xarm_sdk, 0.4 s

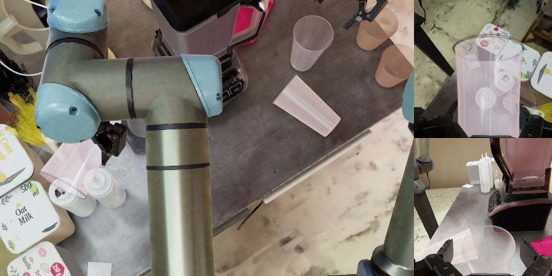R 648 -450 194, -12 89 -44, 99 8 -12, 87. L 607 166 368, -20 32 -93, 84 54 0, 74. Camera 303 107 1218, 23 -15 -96, -54 -84 0
right.set_servo_cartesian([648.4, -450.2, 194.2, -165.2, -62.9, 81.2])
right.set_gripper_position(847)
left.set_servo_cartesian([606.7, 165.6, 367.9, 179.8, -22.1, 122.5])
left.set_gripper_position(717)

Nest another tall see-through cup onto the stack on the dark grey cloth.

right.set_servo_cartesian([660.3, -460.1, 147.8, -180.8, -59.1, 108.7])
right.set_gripper_position(850)
left.set_servo_cartesian([606.7, 165.6, 367.9, 179.8, -22.1, 122.6])
left.set_gripper_position(714)
